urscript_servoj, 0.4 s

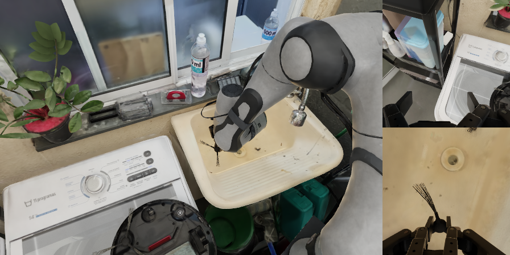R joints -24 39 5 -130 -19 172 94, 496 -467 112, 4 -1 -100, -99 10 -5, 25. L joints 4 -64 6 -160 1 127 7, 355 379 613, 52 -1 -86, -1 -100 1, 88. Camera 148 0 994, 46 -40 -79, -66 -75 0
servoj([-0.4105, 0.6894, 0.0840, -2.2728, -0.3361, 2.9979, 1.6435]) # right
rq_move(183) # right
servoj([0.0684, -1.1207, 0.0984, -2.7988, 0.0151, 2.2123, 0.1224]) # left
rq_move(0) # left

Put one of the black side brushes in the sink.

servoj([-0.3587, 0.9524, 0.0329, -2.0761, -0.3285, 3.0779, 1.6577]) # right
rq_move(254) # right
